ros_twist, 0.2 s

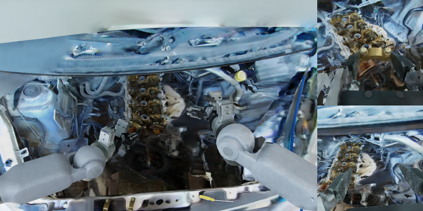R 546 -219 1116, 81 12 -58, 14 -99 -1, 88. L 525 37 973, 68 -44 -59, -54 -84 0, 54. Camera 49 -42 1960, 50 -2 -87, -7 -100 -1

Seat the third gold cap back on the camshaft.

right_twist: {linear: {x: 0.000, y: 0.000, z: 0.000}, angular: {x: 0.00, y: 0.00, z: 0.00}}
right_gripper: {position: 0.088}
left_twist: {linear: {x: 0.246, y: 0.031, z: -0.054}, angular: {x: 0.02, y: -0.02, z: 0.77}}
left_gripper: {position: 0.036}
